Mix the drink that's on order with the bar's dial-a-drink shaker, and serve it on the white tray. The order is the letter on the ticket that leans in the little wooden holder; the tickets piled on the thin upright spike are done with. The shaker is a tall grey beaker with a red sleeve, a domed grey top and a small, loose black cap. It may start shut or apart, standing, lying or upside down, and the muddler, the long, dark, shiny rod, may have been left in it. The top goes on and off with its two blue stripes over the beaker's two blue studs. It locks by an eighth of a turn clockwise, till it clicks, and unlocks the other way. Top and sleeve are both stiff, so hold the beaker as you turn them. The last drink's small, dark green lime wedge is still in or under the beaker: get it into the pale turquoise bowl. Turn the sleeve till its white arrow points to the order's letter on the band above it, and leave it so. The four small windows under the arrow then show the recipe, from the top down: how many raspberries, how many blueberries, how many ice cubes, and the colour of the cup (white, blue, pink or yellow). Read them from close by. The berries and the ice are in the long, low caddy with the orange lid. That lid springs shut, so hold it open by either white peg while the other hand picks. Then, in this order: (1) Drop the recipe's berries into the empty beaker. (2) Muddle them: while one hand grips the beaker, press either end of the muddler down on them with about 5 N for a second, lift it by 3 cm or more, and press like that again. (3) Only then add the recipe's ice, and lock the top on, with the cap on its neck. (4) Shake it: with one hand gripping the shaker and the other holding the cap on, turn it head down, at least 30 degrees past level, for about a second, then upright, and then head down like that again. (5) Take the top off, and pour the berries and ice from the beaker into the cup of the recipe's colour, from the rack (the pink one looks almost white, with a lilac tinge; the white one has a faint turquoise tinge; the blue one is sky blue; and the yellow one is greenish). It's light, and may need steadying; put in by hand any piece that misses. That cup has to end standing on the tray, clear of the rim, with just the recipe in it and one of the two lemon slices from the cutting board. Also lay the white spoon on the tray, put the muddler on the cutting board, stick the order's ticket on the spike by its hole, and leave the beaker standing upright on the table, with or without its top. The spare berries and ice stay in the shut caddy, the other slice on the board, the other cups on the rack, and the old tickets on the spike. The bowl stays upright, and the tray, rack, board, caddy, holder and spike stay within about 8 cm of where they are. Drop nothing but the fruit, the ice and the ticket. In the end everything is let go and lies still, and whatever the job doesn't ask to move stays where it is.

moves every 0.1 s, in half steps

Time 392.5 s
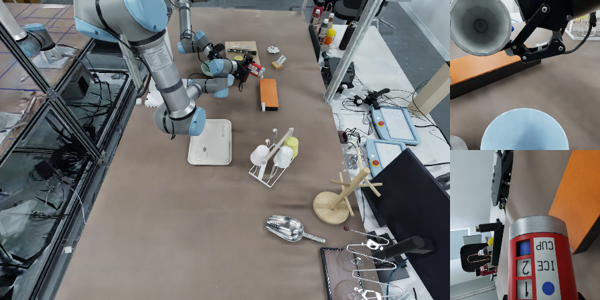C555 R542712556567542561462590479068 L508734561561552441431500428074

R494514483520510520490
R493520475529512527490
R492522465536516536490
R493526457543520543490
R490528451550522549490
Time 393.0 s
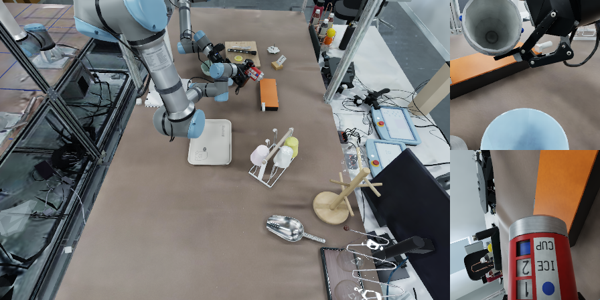C555 R541715552565543563448585496068 L508734561561552441431500428074

R488530445554524554490
R487532439557526560490
R485534435557528562490
R484532433558528566490
R482532434558528566490
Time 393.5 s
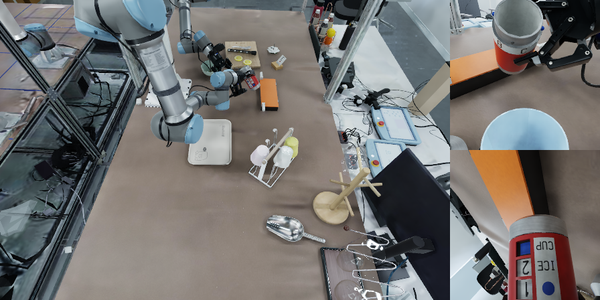C555 R539720543561543567426562527068 L508734561561552441431500428074

R482530434558528566490
R480528434554528564490
R481526436551526563490
R481522440547524557490
R484520445540520552490
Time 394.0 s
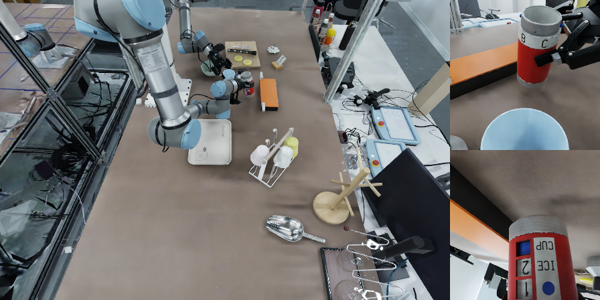C555 R536724533556543571417524551068 L508734561561552441431500428074

R485516453535518544490
R488514463526514537490
R491510473519510528490
R494506483512506517490
R497504490507504509490
